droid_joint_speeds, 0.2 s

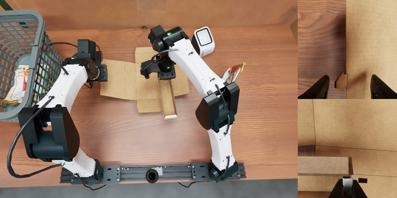R joints 26 133 126 -86 0 -68, 398 -45 116, 1 1 -100, 99 10 1, 9. L joints 0 107 77 -41 -2 -4, 421 241 91, 34 0 -94, 3 -100 1, 42. Camera 60 30 793, 33 -1 -95, -3 -100 0

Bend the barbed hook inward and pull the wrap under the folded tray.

[0.00, 0.00, 0.00, 0.00, 0.00, 0.01, 0.95, 0.00, 0.01, 0.02, -0.01, 0.00, 0.00, 0.55]
